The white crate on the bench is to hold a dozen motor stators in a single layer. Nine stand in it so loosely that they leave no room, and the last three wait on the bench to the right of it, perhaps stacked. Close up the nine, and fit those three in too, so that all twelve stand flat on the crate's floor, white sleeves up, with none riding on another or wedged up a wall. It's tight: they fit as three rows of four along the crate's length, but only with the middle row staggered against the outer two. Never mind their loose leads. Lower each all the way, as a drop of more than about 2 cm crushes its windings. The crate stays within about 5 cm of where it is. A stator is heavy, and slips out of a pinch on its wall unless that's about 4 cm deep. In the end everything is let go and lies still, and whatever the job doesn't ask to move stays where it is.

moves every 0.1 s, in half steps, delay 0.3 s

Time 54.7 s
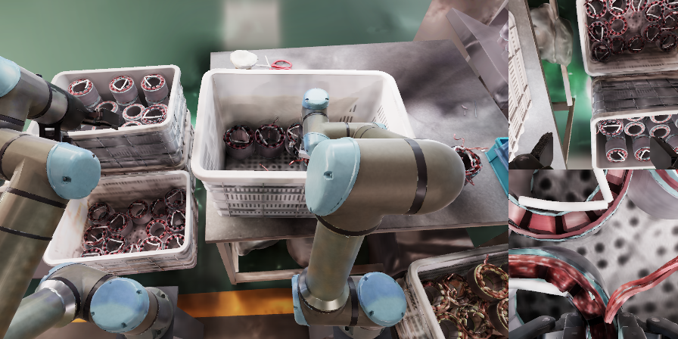C557 R544734408500600500403500524023 L403642374501588547400500501088

R500512500
R500510500
R500510500
R500508500
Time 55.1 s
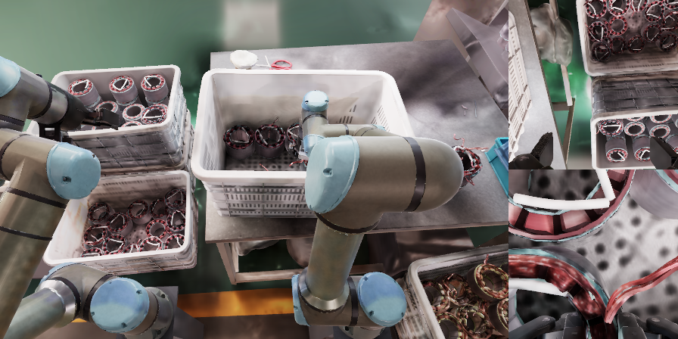C557 R544736407500600500403500524023 L403642374501588547400500501088

R500508500
R500506500
R500506500
R500506500
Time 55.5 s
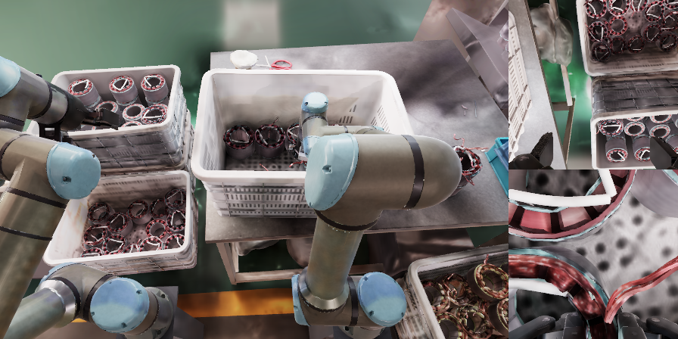C557 R544738407500600500403500524023 L403642374501588547400500501088

R500506500
R500506500
R500506500
R500506500
